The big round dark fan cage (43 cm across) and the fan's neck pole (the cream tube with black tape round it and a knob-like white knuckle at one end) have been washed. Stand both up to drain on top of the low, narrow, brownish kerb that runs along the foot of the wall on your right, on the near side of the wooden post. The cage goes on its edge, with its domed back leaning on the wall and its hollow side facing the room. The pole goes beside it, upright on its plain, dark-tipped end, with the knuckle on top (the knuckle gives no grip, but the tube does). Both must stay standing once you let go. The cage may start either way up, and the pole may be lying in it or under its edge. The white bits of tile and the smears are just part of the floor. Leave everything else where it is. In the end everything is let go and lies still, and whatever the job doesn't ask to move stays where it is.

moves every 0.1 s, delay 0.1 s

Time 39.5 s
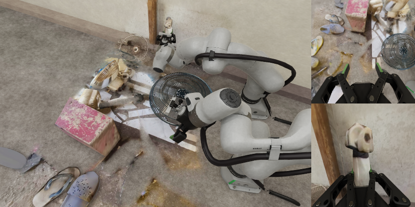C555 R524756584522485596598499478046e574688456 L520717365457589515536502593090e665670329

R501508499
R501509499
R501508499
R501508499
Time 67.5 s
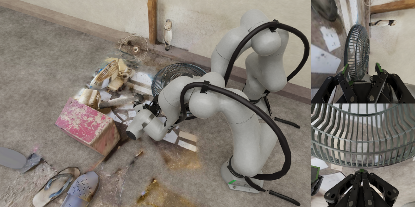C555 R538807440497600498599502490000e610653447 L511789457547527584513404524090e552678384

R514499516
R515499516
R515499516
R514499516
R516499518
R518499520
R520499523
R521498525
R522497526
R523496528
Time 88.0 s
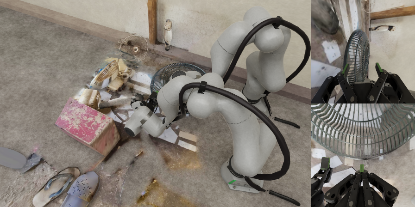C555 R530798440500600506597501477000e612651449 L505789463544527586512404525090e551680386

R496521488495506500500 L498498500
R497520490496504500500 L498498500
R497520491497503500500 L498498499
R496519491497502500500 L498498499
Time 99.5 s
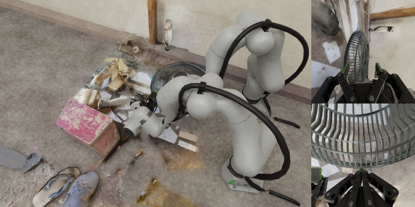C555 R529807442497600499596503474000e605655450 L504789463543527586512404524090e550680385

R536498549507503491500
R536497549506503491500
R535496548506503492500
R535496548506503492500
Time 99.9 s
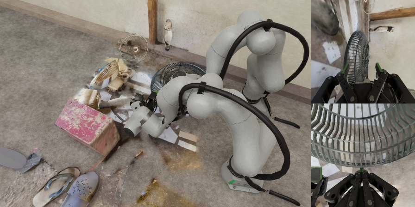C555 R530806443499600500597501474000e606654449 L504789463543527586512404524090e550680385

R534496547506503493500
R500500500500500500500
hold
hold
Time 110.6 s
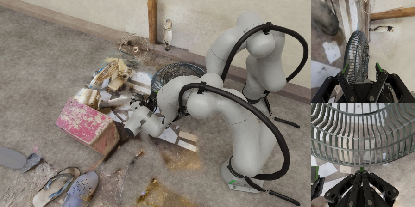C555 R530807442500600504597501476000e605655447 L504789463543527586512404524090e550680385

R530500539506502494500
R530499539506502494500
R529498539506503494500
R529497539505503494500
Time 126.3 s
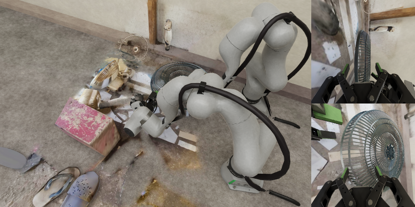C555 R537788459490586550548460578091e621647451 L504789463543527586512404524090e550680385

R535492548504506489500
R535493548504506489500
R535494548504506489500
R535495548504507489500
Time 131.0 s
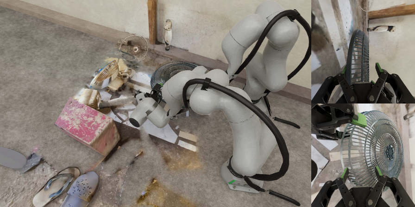C555 R537785460490587548548462579091e625646453 L510786476543527586512404525090e555678388

R535500547505506488500
R535500547505506488500
R535500547505506488500
R528500538504505491500
R522500530502504493500
R516500521501503495500
R509500512499502498500
R504500506498501499500
R499500499497500501500
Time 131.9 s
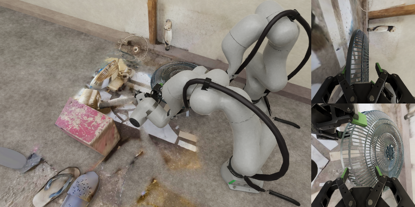C555 R537785459489588547548463579090e625646453 L510786476543527586512404525090e555678388

R499486498495500502500
R499473497492500503500
R502457505488500503500
R507446512485500503500
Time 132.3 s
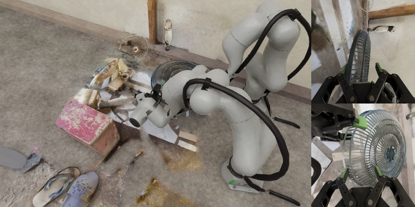C555 R535783459487589544549467581090e627646454 L510786476543528586512404525090e555678388

R512439518483500503500
R516437521482499504500
R517454513486499502500
R516472505491498501500
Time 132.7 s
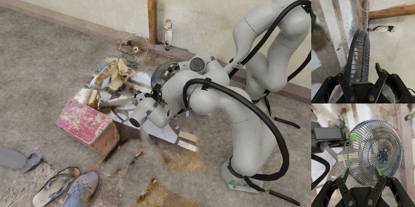C555 R535768465483593532551480584090e642643462 L510786476543528586512404525090e555678388

R514488497494498499500
R510497494496499497500
R507499496497499497500
R504498496497499497500
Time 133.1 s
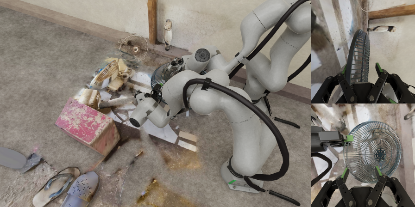C555 R538763466481594528552485584090e651644467 L510786476543528586512404525090e555678388

R504497496498499497500
R503497496498499497500
R503497496498499497500
R503497496498499497500
R503497496498499497500
R503497496498499497500
R503497497498499498500
R501496498
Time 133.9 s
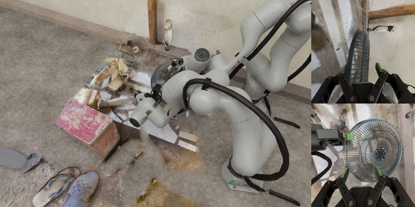C555 R539764465482595527551485585090e651644467 L510786476543527586512404525090e555678388

R500495500
R499495501
R499495501
R499495501
R499495501
R499495501
R499495501
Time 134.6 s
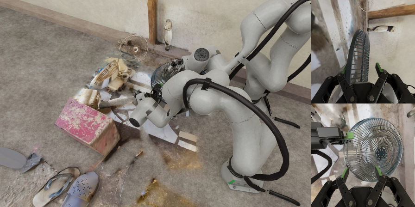C555 R539764465483595526550486585090e651644467 L510785476543527586512404525090e555678388

R500496501
R500498501
hold
hold
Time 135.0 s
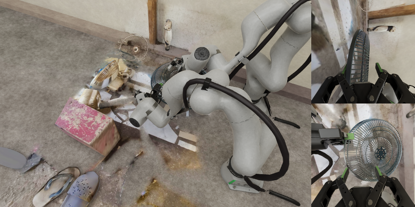C555 R539763465483595526550486585090e652644467 L510785476543527586512404525090e555678388

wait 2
R498495504500501500500e502500500
R491479512499504502500e508501501
R483452525499509506500e519502503
R477419540498515509500e532504504
R479387553496519512500e544507504
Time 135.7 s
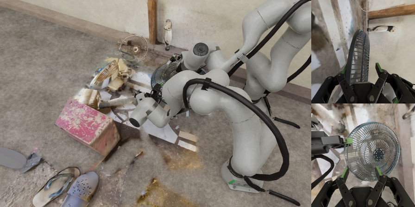C555 R536756469482595526556488582090e655644467 L510785476543527586512404525090e555678388

R490360562493523515500e555510501
R497394545495517512500e542509500
R513383547494518513500e545512495
R532370545491519515500e547515489
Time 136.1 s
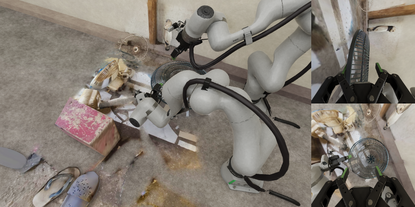C555 R533718486475593525572501569090e669647467 L510785476543527586512404525090e555678388

R526401534493515511500e533511489
R546380535492515514500e540515483
R569369528491515517500e543520477
R555401520493512513500e531515481
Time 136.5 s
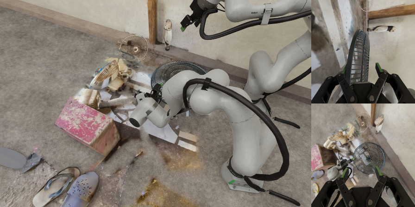C555 R545682497466591522581517556090e682651463 L510785476543527586512404525090e555678388

R577390513493511515500e534519474
R594390499493509517500e534523469
R571420498495507512500e522516476
R585417488497506514500e523519470
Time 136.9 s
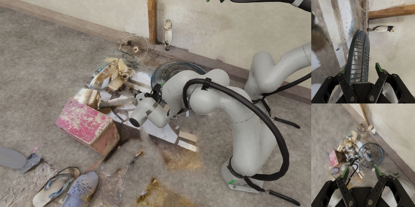C555 R571647498453586518581535547090e695659456 L510785476543527586512404525090e555678388

R591425477498505514500e521521468
R599429467499504515500e518522464
R596438462500504514500e516522464
R579455466501504511500e511518469
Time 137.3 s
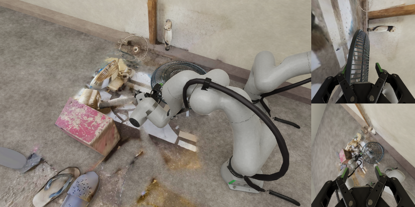C555 R602624487440578517576548545090e703666446 L510786476543527586512404525090e555678388

R549473480501504507500e504510480
R518487499499503504500e498501492
R497495512498503501500
R487499519496503499500
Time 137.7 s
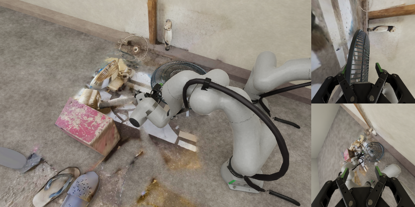C555 R622614475434572521571552546090e707673437 L510786476543527586512404525090e555678388

R487500520496503499500
R487500519496503499500
R489499519496503500500
R490499518497503500500
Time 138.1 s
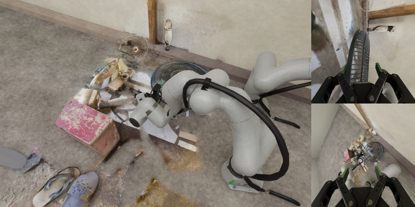C555 R621615475434572521572552546090e707672437 L510786476543527586512404525090e555678388

R490499518497503500500
R490499518497503500500
R490499518496503500500
R490499518496503500500
R491499517497503500500
R492498515497503501500
R493498514498503501500
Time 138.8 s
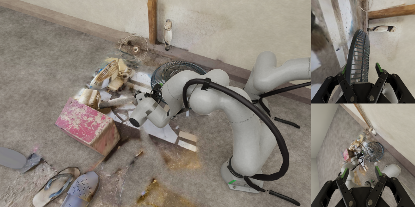C555 R620615476435573520572552546090e706672438 L510786476543527586512404525090e555678388

R493498513498503501500
R493498513498503501500
R493497513498503501500
R493498513498503501500
R493498513498503501500
R493498513498503501500
R493498513498503501500
R493498513498503501500
R494498513498503501500
R495498510498502501500
R497499506
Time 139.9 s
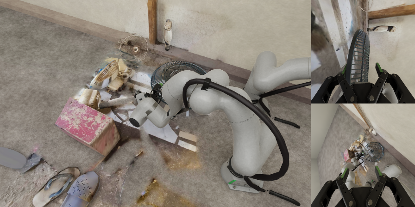C555 R619615479434573520572553544090e706671438 L510786476543527586512404525090e555678388

R499499502
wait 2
L501494500
L502488500501500499500
L504477501502501499500
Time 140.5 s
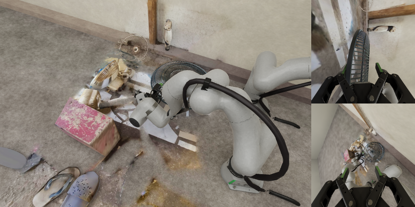C555 R618615480434573520572553544090e705671438 L510786476543527586512404524090e555678388

L506467501
L508460501502501498500
L510456500502501498500
L513453499502502498500
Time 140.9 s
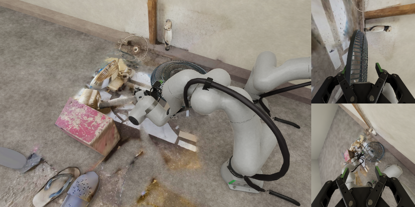C555 R618614480434573520572554543090e705671438 L510779478544524587511403521090e556676387

L517453497501503498500
L522449497501506497500
L525446496501508497500
L528442497501511497500
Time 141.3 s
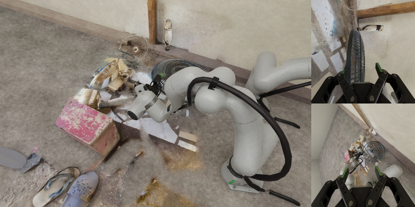C555 R618614480434573520572554543090e705671438 L512766480547519586510402516090e559671385

L529441497501512497500
L530441499501514497493
L529442501501514497493
L529444504501515497485
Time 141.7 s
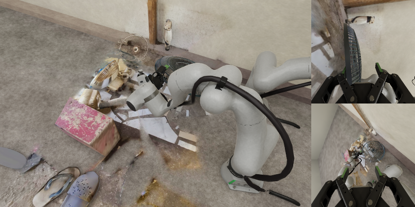C555 R618614480434573520572554543090e705671438 L520748483558514580508401511087e563666382

L529447505501515497491
L531450507501515497481
L532452509501515497490
L533455512501514497481
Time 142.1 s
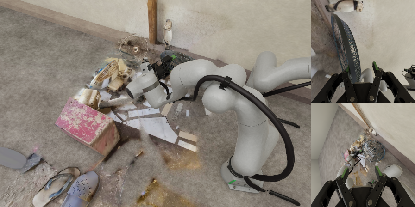C555 R618614480434573520572554543090e705671438 L530732487570507571505400505069e565664381

L534457515501512498490
L535460518500508498481
L537462520500505498490
L531469517500502498481
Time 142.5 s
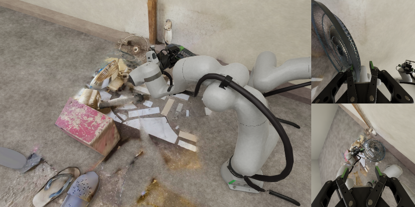C555 R618614480434573520572554543090e705671438 L541720493579501562501400500049e567663382

L522475514500500498490
L513482510499497498491
L507487508499496498500
L504489506499496499500
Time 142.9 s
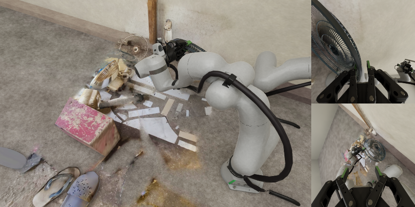C555 R618614480434573520572554543090e705671438 L550713498581499558500400499034e570662383

L504490505499496499500
L504490505499496499500
L504490505499496499500
L505489505498496499500
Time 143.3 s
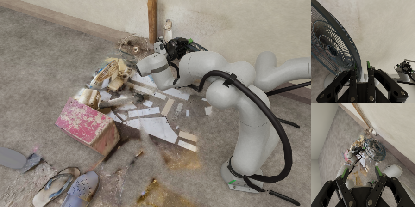C555 R618614480434573520572554543090e705671438 L551712500581498558499400498034e570661383

L503491503498495499500
L501492502498495499500
L499493500498495499500
L499494499498496499500
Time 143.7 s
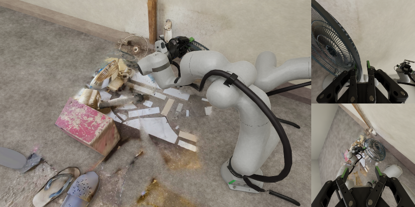C555 R618614480434573520572554543090e705671439 L553711501581498558499400498034e571661383

L499494498498496499500
L499494498498496499500
L499494498498496499500
L499494498498496499500
L499494498499496499500
L499495498499496499500
L499496498499497500500
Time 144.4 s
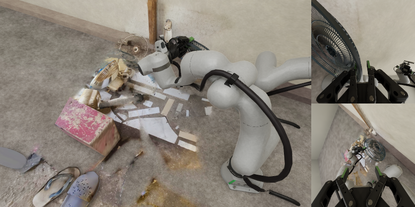C555 R618614480434573520572554543090e705671439 L553710501581498559498400499034e571661382

L499497498
L499498499
L499498499
hold
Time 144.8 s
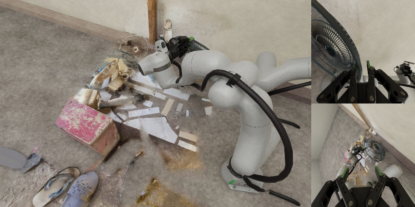C555 R618614480434573520572554543090e705671439 L553709501580498560499400499034e572660382

hold
hold
hold
hold
hold
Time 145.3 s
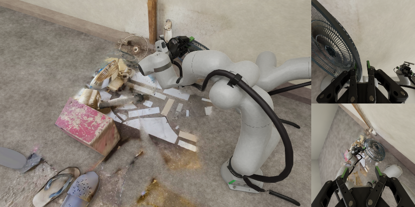C555 R618614480434573520572554543090e705671439 L553709501579499561499400500034e573659381

hold
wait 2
L499503500501495499490
L498506500501489499490
L500507499500489500491
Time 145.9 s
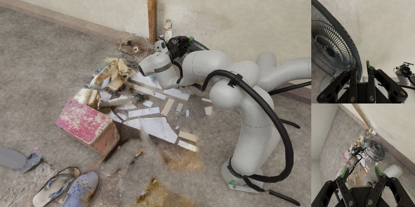C555 R618614480434573520572554543090e705671439 L552709501577498563497400500029e573658380

L502508497501488502491
L503510496501488503491
L503510496501490503491
L504507496502494503484
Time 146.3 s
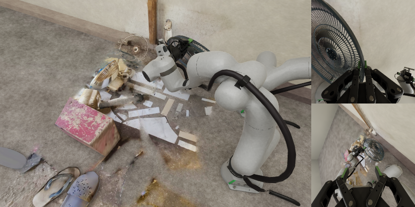C555 R618614480434573520572554543090e705671439 L551711501569497572496400500015e577655377

L504505497502497503484
L503504499502499503486
L503501501502500503492
L502501502502500503492
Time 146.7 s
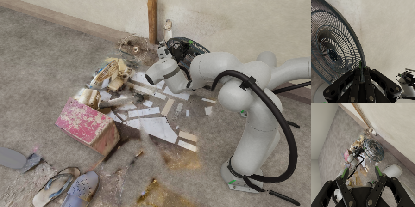C555 R618614480434573520572554543090e705671439 L551712500566498575496400501008e579654375

L502501502502500503492
L502501502502500503492
L502501502502500503492
L502501502502500503492
L503500501
L503500501
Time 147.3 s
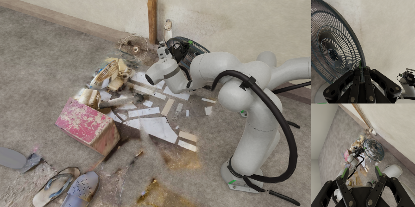C555 R618614480434573520572554543090e705671439 L551713501566498575497400500008e579654375

L502499500
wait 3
L502490497500500501492
L503480494498499501492
L509466497496497503492
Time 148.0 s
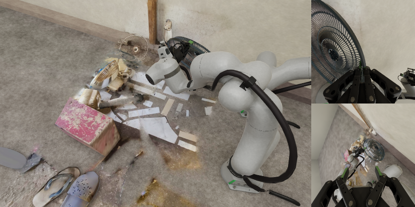C555 R618614480434573520572554543090e705671439 L552712501565499576499400499008e581652374

L516455501493495504492
L525451508490494505492
L532452514489493506492
L535458519489493506492
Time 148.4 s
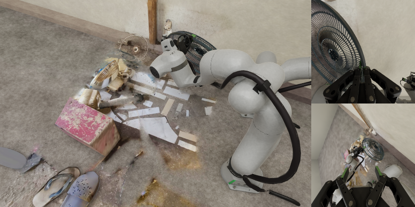C555 R618614480434573520572554543090e705671439 L555701503561506579505400504008e587649369

L535464521488493506492
L532472524488494506492
L529477527489495506492
L519484522491496505492
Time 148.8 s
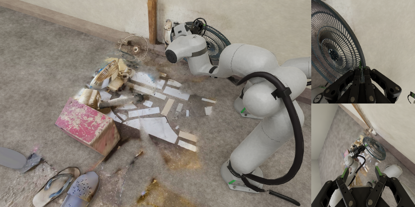C555 R618614480434573520572554543090e705671438 L567691510553518583511402514008e598645363

L516486528492496505492
L515487534491496505492
L511488531493497504492
L514486537493496504492
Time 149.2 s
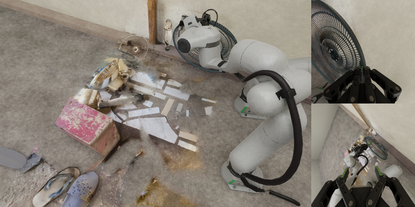C555 R618614480434573520572554543090e705671438 L575688517546528584516404523008e601645362

L515487542493496505492
L510490538493497504492
L511491544494497503492
L510493548494497503492
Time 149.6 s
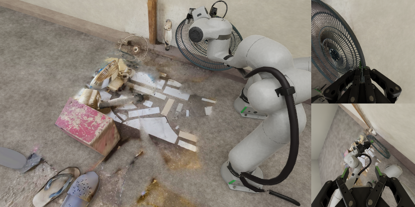C555 R618614480434573520572554543090e705671438 L582686523542535584520406529007e603645364

L509495553495497503492
L509496555496497502492
L503496546
L500497543
